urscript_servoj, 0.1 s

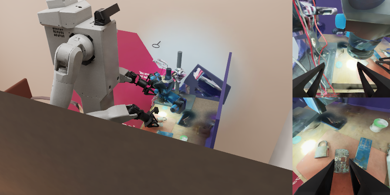R joints 7 -25 38 112 -30 -39 -18, 434 9 37, 64 42 -65, 48 -87 -9, 38. L joints -45 2 2 -133 5 19 0, 355 237 145, 93 0 -36, 1 -100 3, 89. Camera 810 -1215 1128, -29 77 -56, 94 35 0
servoj([0.1279, -0.4377, 0.6597, 1.9610, -0.5297, -0.6760, -0.3067]) # right
rq_move(146) # right
servoj([-0.7892, 0.0368, 0.0415, -2.3258, 0.0842, 0.3334, 0.0010]) # left
rq_move(2) # left

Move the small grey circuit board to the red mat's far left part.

servoj([-0.0091, -0.4928, 0.7326, 1.8976, -0.5554, -0.6743, -0.1929]) # right
rq_move(206) # right
servoj([-0.7853, 0.0357, 0.0377, -2.3292, 0.0813, 0.3405, -0.0018]) # left
